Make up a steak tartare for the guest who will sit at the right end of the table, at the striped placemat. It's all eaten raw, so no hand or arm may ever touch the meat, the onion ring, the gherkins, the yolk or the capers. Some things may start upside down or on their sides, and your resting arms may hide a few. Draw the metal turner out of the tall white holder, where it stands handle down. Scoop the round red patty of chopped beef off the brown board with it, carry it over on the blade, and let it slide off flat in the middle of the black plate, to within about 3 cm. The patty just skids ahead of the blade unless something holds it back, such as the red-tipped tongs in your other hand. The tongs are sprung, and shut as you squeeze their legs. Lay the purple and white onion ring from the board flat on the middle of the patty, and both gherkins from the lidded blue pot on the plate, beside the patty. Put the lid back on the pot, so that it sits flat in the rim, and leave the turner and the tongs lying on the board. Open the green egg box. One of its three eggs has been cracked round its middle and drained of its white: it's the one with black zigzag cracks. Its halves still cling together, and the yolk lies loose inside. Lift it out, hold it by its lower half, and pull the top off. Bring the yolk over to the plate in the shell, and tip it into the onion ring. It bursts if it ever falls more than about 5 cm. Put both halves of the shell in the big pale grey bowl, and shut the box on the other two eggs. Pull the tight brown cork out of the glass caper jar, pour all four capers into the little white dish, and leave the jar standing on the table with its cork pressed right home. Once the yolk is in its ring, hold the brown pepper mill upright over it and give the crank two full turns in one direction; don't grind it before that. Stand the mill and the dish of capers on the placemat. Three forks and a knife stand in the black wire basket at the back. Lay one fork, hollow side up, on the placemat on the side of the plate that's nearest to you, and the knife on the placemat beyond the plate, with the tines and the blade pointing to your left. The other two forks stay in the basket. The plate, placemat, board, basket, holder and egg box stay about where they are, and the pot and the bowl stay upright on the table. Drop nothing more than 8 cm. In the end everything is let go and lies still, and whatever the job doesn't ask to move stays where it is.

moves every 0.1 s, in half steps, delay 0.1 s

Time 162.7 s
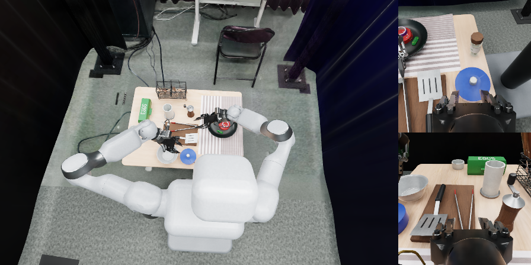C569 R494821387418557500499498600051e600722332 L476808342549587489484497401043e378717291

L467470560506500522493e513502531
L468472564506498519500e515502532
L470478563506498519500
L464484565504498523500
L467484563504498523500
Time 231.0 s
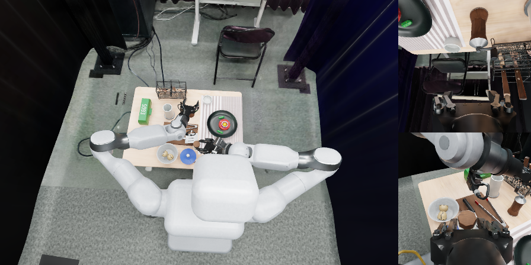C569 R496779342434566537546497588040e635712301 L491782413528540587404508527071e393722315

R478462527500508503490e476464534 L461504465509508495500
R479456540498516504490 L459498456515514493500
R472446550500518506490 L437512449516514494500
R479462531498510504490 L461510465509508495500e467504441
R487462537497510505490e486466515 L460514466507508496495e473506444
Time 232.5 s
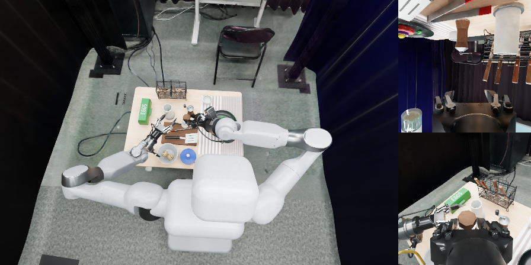C569 R482756372437563546570521568040e619699319 L463786387558501581419507558067e376728273

R475516538491506508490 L431534460516508494500e521610371
R472526529492502507490 L408544452517508496500e539630353
R458540525491498505490 L390554447519506494500e560638353
R457552529488500505490 L383560445519506494500e579640368
R474534522493502504490 L405550463510498496500e564594415
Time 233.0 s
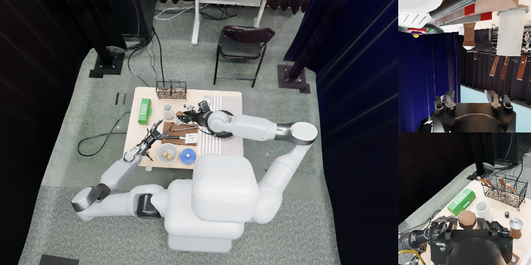C569 R472765379434563540569531565040e611705326 L453792376569485571429502570067e382750253

R474536522494500505490 L449522496502492499500
R461542526492498507490 L490496504
R461552528490500504490 Le524528482
R474534522493502504490 Le533538477
R479528518495500504490 L497496503
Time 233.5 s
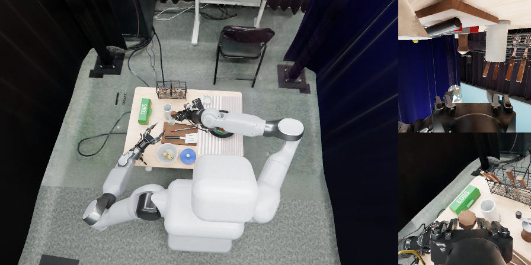C569 R464773384431563536567537564040e603710331 L447796375567485573427502568067e390761243

R478528517495500504490 L498496501
R479528516494500502490 Le529528485
R483522514 Le538538480
R488518513497500503490 L497494503
R491514508 L498494501
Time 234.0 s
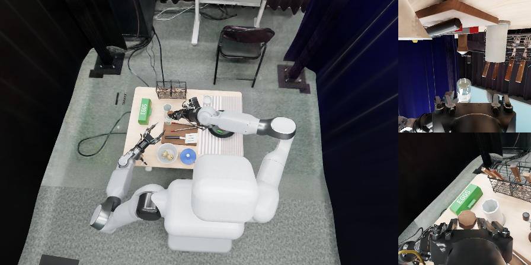C569 R459779387429562533566541563040e597714334 L446795375566485573426502567067e397768239

R494512508496500501490 Le531528489
R491510505 Le539534487
R492510507 L497494503
R493510504 L498496501
R493510504497500503490 Le524520495
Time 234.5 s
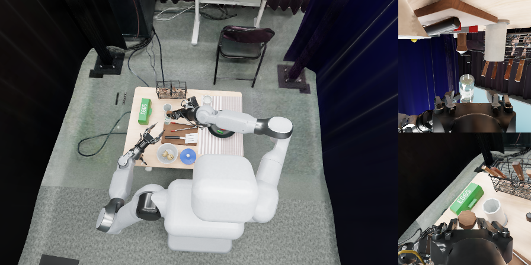C569 R457782388429563532566542562040e595716335 L446795375566485573426502567067e401772238

R494506502 Le524520495
R500504503 L498494504
L500494503
hold
hold
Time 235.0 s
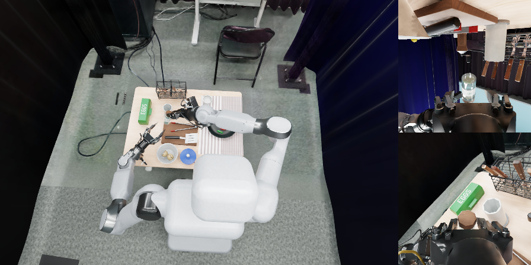C569 R456782389428562531565544562040e594716335 L446795375566484573426502567067e404775237

L513496515
L526492527503500500500
L532488531
L528492526e529528518
L524492522e530528514
L514490519
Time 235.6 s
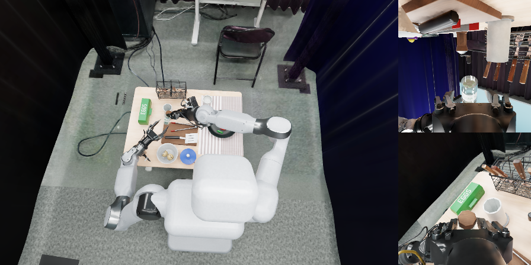C569 R456783389428562531565544562040e594717335 L452795381567485573426501567067e407778241

L510490515
L508494509
L511498506
L512498508e519516507
L513496509e522516507
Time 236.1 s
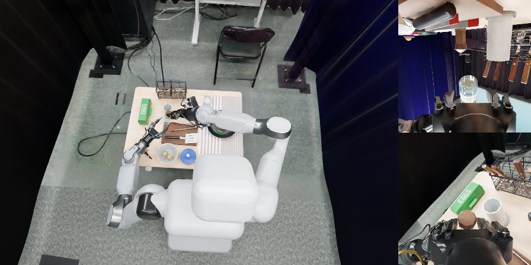C569 R456783389428562531565544562040e594717335 L454794384566485573426501567067e410781243

L509492511
L506492510
L505496506503500500460
L504498502502500499460
L503500500500500500460
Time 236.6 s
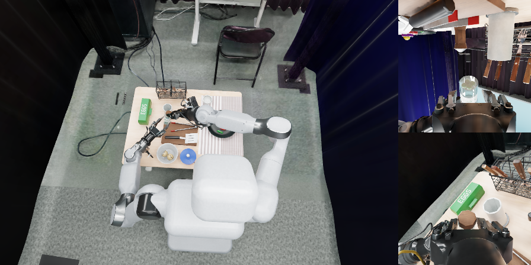C569 R456783389428562531565544562039e594717335 L455793386566483573426500567038e412782244

L503500500500500500463
L503500500500500500463
L503500500500500500463
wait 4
R501496502
R503492503
R504486505
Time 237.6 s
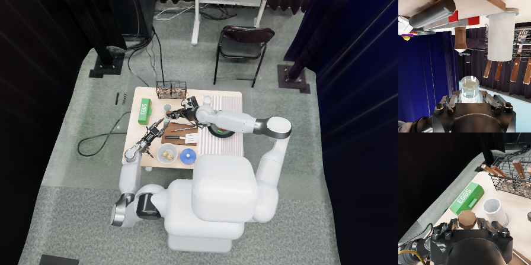C569 R456783389428562531565544562039e595716335 L456793386566484573426500567038e412783244

R504482507
R505474512
R507464515
R511450522 L496502501
R515444524
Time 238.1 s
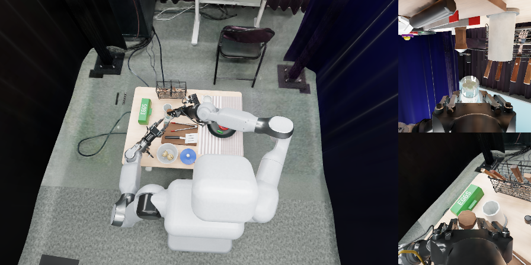C569 R458778390428563530565544562039e596714335 L456793386566484573426500567038e412783244

R511462519
R504484510e502484499
Re498488501
hold
hold
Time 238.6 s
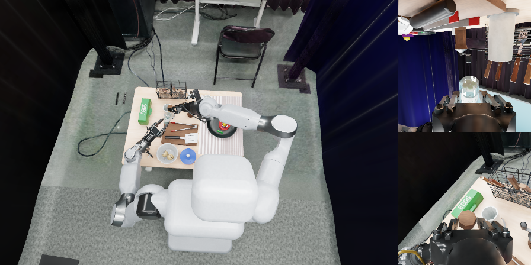C569 R460772393428562531565544562039e597709334 L456793386566484573426500567038e413783244

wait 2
R501474504506500500490 L518478511496498498490
R501448507510498502490 L534458521492494497490
R502418511511496504490 L555434529492490497490
R503404513514494504490 L567426535489488496490
R502398514515494505490 L580424537488488495490
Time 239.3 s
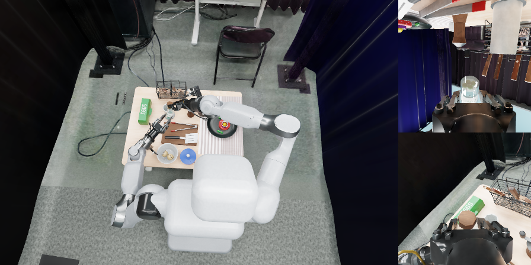C569 R460761394427559533563541566039e598705333 L462785392560489579421507561038e414783243

R502402511514494504490 L583428541488488495490
R502414511514494504490 L581444538489488494490e524520534
R502424511511496504490 L573460535490490495490e527520537
R504436510510498502490e504456489 L569474530490492495490
R502432511511496504490e504450489 L565478536490490495490
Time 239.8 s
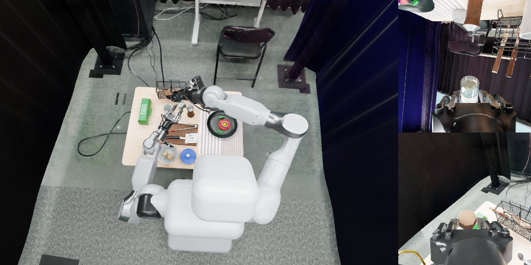C569 R460739397423553536558535573039e601697331 L479774402549498587415518549038e421788250

R506434513510496502490 L567484537488488495490
R507440515510498502490 L568484536489488494490
R504462510507500502490 L570492535489490494490e533512556
R501486504e498472494 L567504537488490495490e521506561
R503498503e496468493 L565510536489490496490
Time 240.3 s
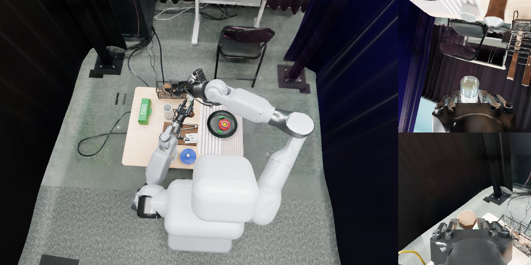C569 R461726399421548537556532577039e601689329 L495773413537508593410527534038e434794262

R503498503 L564522532490490495490
L559536531489492496490e525502547
L552544529489492496490e506496550
Re495476494 L542548524494494500490
Re493472492 L541560517494496500490
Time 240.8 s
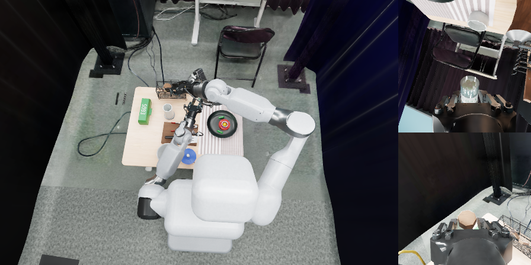C569 R461726399421548537556532577039e601685328 L507782421529514594409533523038e440795273

L534566518492494499490e504496529
L530564516493494498490e493492535
L529564515496498501490
Re496482495 L526572515494498500490
Re495478494 L526568515494496500490e506494529
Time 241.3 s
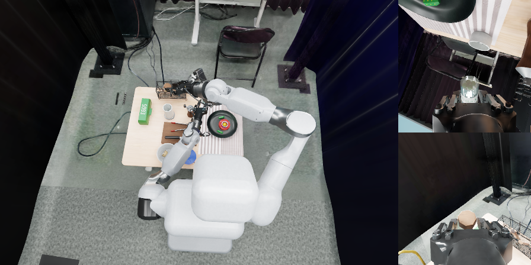C569 R461726399421549537556532577039e600681327 L513799425525520595408536517038e443794279

L527566513494496500490e500490537
L525560513496498501490
L516540510
L517530507497498500490e497492527
Re495482494 L515528508e492488533
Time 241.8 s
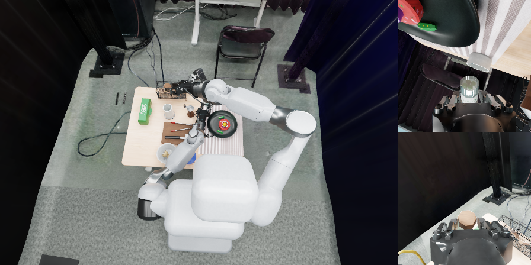C569 R461726399421549538556531577039e600679327 L518812427522523595408538512038e446793284

Re495478494 L515528508500500503490
L510526505
L511518504499498498490
L511514504e491488526
L510510505e483486533
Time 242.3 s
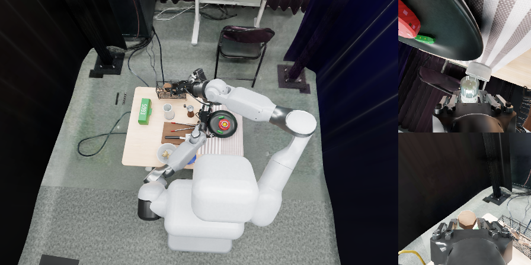C569 R461726399421549538556531577039e599676326 L520818428521525595408539510038e446792288

L507508505
Re495486497 L507510502498500501490
Re493484495 L507510502
L508504503e493490522
L505502503e490488522
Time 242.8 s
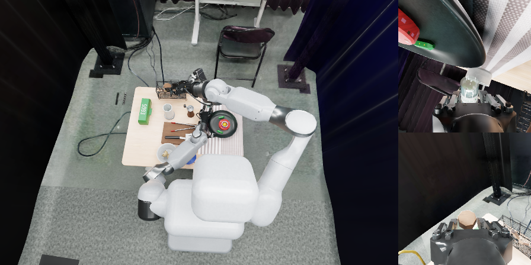C569 R461726399421549538556531577039e598674326 L521821429520525595408539509038e444790292

L503498503
hold
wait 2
L501500502492500499490
L502502499482500497490
L501492502478498496490
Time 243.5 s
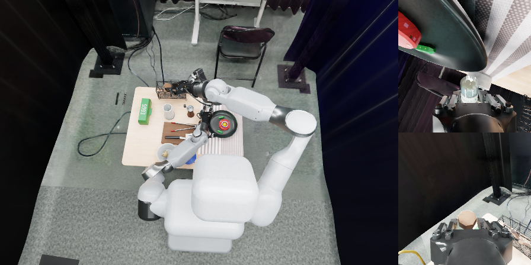C569 R461726399421549538556531577039e598674325 L521823428521530593408539508038e443789295

L500492503474498494490e489482530
L504492505472500492490e487478537
L502488506472502495490
L501492504471500494490
L501490507472500492490
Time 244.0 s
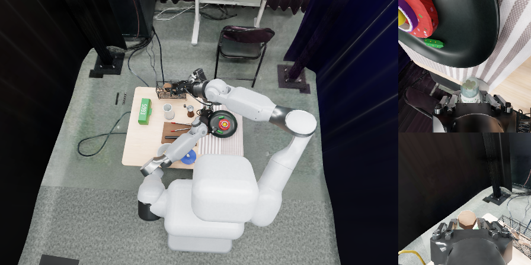C569 R461726399421549538556531577039e598674325 L521825428522554581410543496038e442785301

L502490509474500494490e501474541
L498490510476498494490e498470547
L498490510483500499490
L500494506486500499490
L501494504485500497490
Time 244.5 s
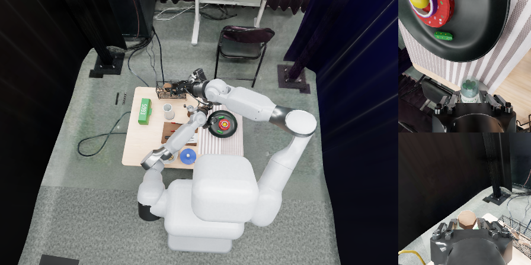C569 R461726399421549538556531577039e598674325 L521824428525571567412545485038e443779311

L501492507485500495490e496474532
L499492508486500496490e492470536
L494494508486500499490
L498496504485500497490
L501494507485500497490
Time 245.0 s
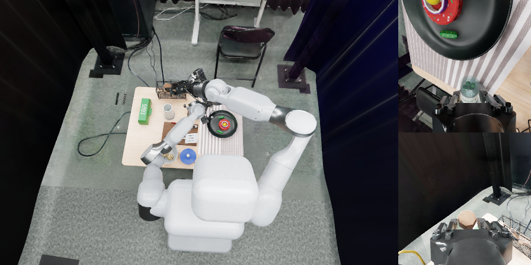C569 R461726399421549538556531577039e598674325 L521823429527578556413545479038e444774317

L501490507485500497490e502466536
L501490507483500496490e496460538
L494492511486500499490
L494494508483500499490
L502494506482500497490
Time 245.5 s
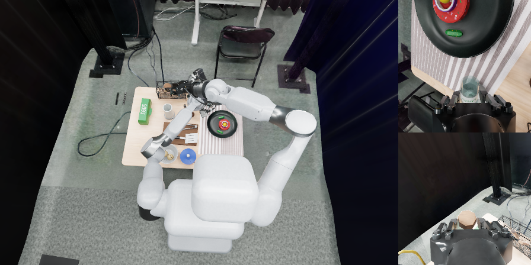C569 R461726399421549538556531577039e598674325 L521822430529585544415544472038e445767324

L501488510483498496490e503454537
L499490508483500496490e499450538
L489494512484500500490
L494496508483500499490
L502494506483500496490
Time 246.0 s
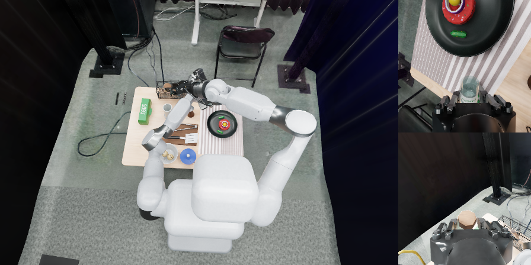C569 R461726399421549538556531577039e598674325 L521820431532591528416541464038e449756333

L499492508483498496490e515446532
L499492508482498497490e517440535
L489496512491500502490
L494500505
L500504497
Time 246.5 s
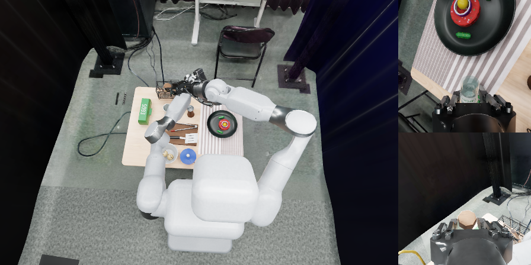C569 R461726399421549538556531577039e598674325 L520818432534592518417538459038e453748338

L503502497
L503502497
L503502497
L503472497
L503442497
L504450505
L504478507e488484505
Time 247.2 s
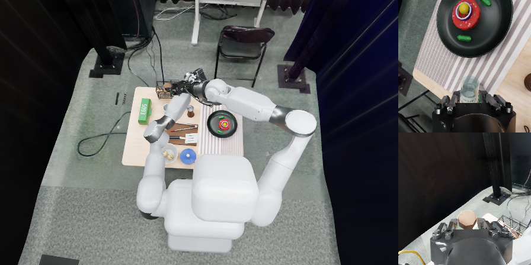C569 R461726399421549538556531577039e598674325 L521811432534592518417538460038e452746339

Le490490504
L494500502
hold
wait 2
R499526496496502498490 L506506479513502500490
R499552493492502497490 L510514457523502499490
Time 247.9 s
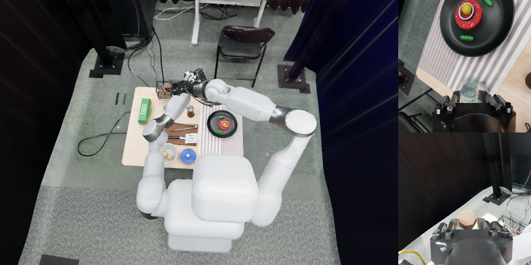C569 R461726399421549538556531576039e598675326 L521811432534592520417539460038e449746338

R500574487489502496490 L518530432524504497490
R500578487489504496490 L525528425527506498490e423556445
R497568487489504496490 L525522434524506497490e438540453
R497566487490504498490e497538515 L520520435524506497490
R498570489490504498490e499544517 L517520435527506498490
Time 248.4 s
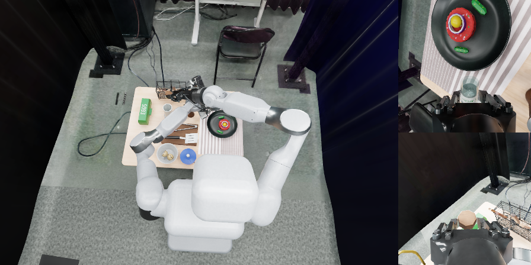C569 R461744397424554536560536571039e596680329 L524816418536583543418550472038e430760325

R497564487490502498490 L516522436521506497490
R495560488490502498490 L510518441521504497490
R498568489489504496490 L498510449526504499490
R501566492490504495490 L498512449521506500490
R499564493490504498490e498546513 L490504458523506499490
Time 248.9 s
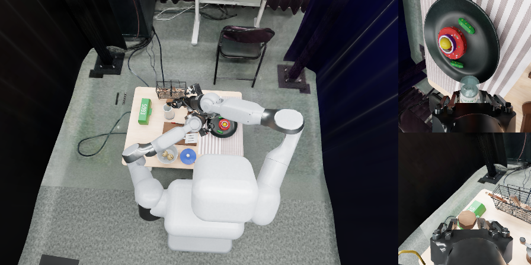C569 R460761394427560533563541566039e594689333 L525820405538571559418555487038e418766313

R499570493490504498490e499556514 L478494466527504501490
R499564490490504498490 L474500467523504502490
R498528494 L466490473524506500490
R499506498 L444478485530506504490
L453486488521504503490
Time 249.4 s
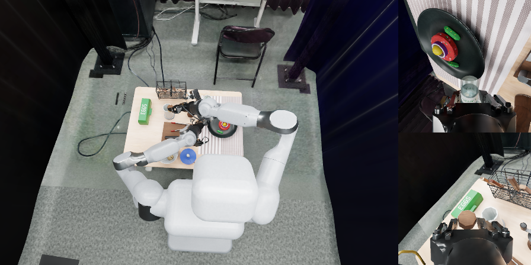C569 R460772393428562532565543562039e593696335 L517816401541556572417556503038e408766303

L458484491518504503490e462490462
L449470499523506502490e458484457
L433470502524504503490
L433468505524504503490
L436468502524504503490
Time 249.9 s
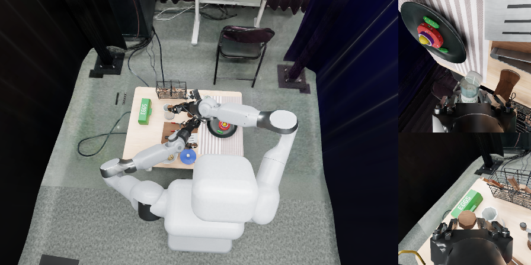C569 R460772393429562532565543562039e593696335 L503810400543541581416552518038e396760293

L433468505524504506490
L436470502524504506490
Re503510500 L435468504524504503490
Re503512500 L435472504524504503490
L430472508525504505490
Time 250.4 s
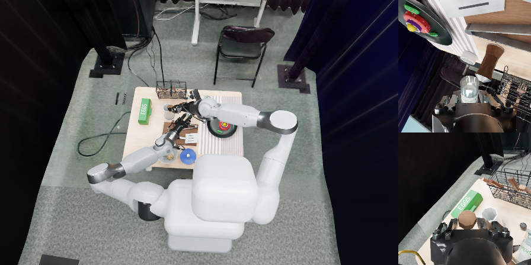C569 R460772393428562532565544562039e594697335 L486799401546521586416542535038e386751284

L430472505525504505490
L430474505524504506490e484486463
L432480495525506507490e486492459
L427484486529508506490
L444498487519506507490
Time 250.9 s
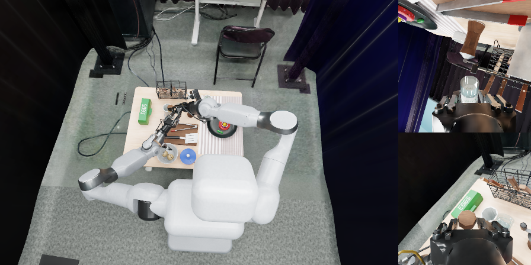C569 R460772393428562532565544562039e594697335 L472792401551503586418530548038e381747276

L451512477519506510490
L458508460526512509490e500514466
L460522469515508508490e503520463
L463518476512504505490
L475510471515508505490
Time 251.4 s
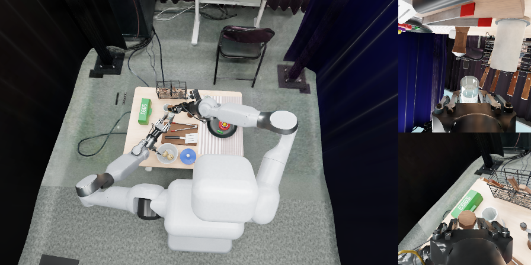C569 R460772393428562532565544562039e594697335 L461793393559491581421515559038e381747269

L474518473512506505490
L476514481511504504490e523546451
L478510487508502503490
L482506492505500503490
L489498494505502503490e513522475
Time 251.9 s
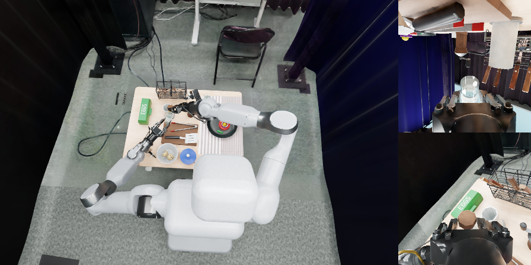C569 R460772393428562532565544562039e594697335 L457796388564486576424506565038e385756260

L495492494e516524476
L493488498504500502490
L496486495507502502490
L499486496507502502490e516522481
L496492498e522528476
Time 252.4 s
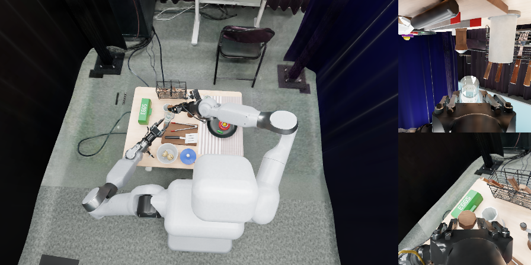C569 R460772393428562532565544562039e594697335 L456793386566484573426501567038e387759256

L493494501
hold
hold
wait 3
R496512495
R492524491
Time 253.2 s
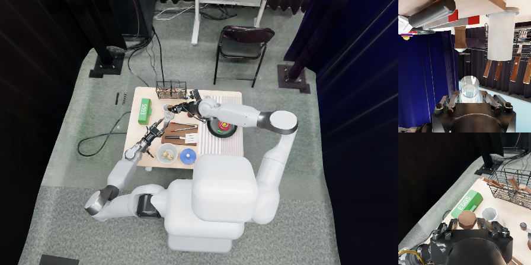C569 R460772393428562532565543562039e593698335 L456793386566483573426500567038e389762254

R487536485
R488538484
R494528487
R496518493e500522503
R495516494e500522503
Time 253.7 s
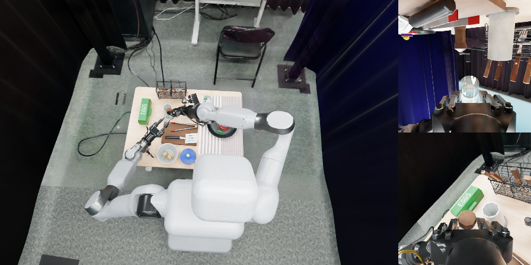C569 R458779390429562532565543562039e592702336 L456793386566483573426500567038e389762254

R493516492
R493514492
R495510494
R493512492
R494518490
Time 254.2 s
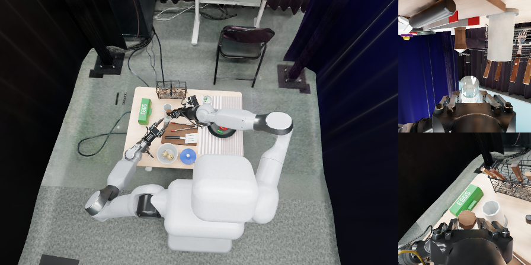C569 R457781390429562532566543562039e592705336 L455793386566484574425501567038e389762253

R494518490
R496510493
R498504494e500512500
R498504494e500512500
R498506494
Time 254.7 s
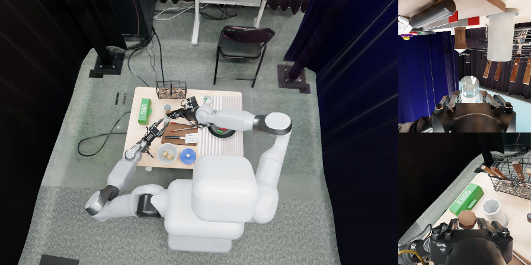C569 R456783389429562532566543562039e592706336 L455793386566484574425501567038e389762253

R499500496
R500496497
hold
hold
hold
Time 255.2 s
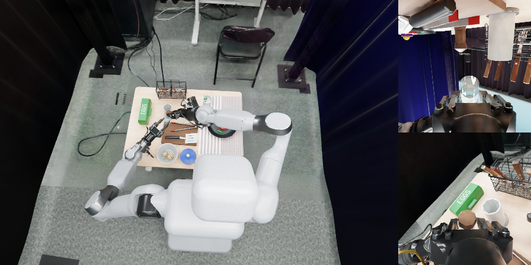C569 R456782389429562532566543562039e592706336 L456793386566483573426500567038e389762254

hold
L500502500500502500518
L500502500500502500518
L500502500500500500515
L497508500
L497508500
L497508500
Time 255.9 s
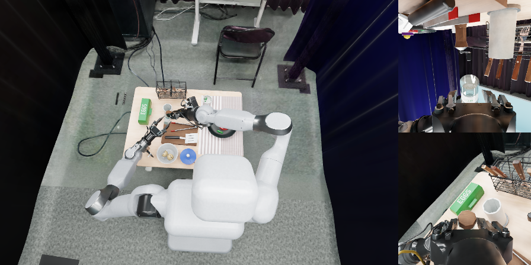C569 R456782389428562532565544562039e592706336 L456792386567482573426500568054e389762253

L497508500
L497508500
L497508500
L481510482
L464514462
L448516474498490501500e509502452
L438514493498482501500e522518446
R517506486503496497490 L453504528500474500494
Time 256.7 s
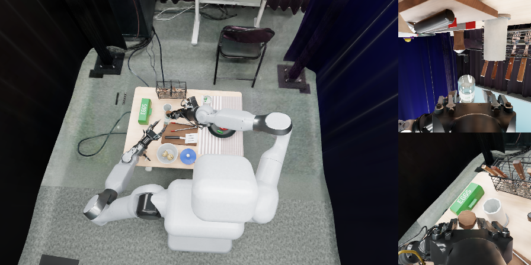C569 R456782389428562532565544562039e593706336 L449795381564483575424500564054e390762249

R531512468505492496490 L470498560501472502494
R531514465505494496490 L489490560502478499495e549554495
R536514459507492496490e541510483 L489490557502478499494e557560493
R543516449509488495490e550512475 L480486560503474500495
R547522444507488496490 L483486563503474500500
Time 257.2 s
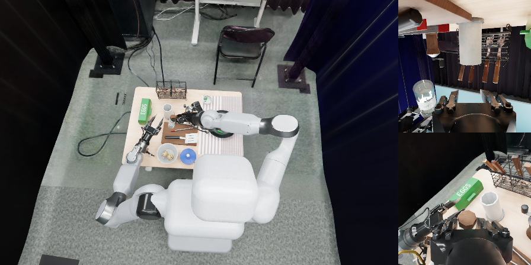C569 R464785382429563531563537568039e600706333 L442796394545484588411499545046e400773245

R526514459504492499490 L492488539503486500500e541536507
R530516461503494497490 L493492538502486499495e546538508
R539516453507490496490 L478494554500476500495
R549522444508488493490 L483490563501476502500
R528512462505494496490 L493492538503486500500
